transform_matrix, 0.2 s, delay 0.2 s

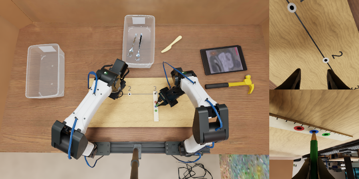R 235 -114 81, -39 58 -72, -84 -54 2, 10. L 301 105 129, 0 -1 -100, 85 -52 0, 35. Camera 145 0 919, 20 2 -98, 0 -100 -2
right matrix: 0.372 -0.843 -0.388 0.235 -0.613 -0.537 0.580 -0.114 -0.697 0.022 -0.716 0.081; gripper: 0.010
left matrix: 0.519 0.855 0.000 0.301 0.855 -0.519 -0.006 0.105 -0.005 0.003 -1.000 0.129; gripper: 0.035

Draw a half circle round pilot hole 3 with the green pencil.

right matrix: 0.363 -0.869 -0.336 0.247 -0.658 -0.494 0.569 -0.159 -0.660 0.015 -0.751 0.074; gripper: 0.000
left matrix: 0.519 0.855 0.001 0.301 0.855 -0.519 -0.007 0.105 -0.005 0.004 -1.000 0.129; gripper: 0.034
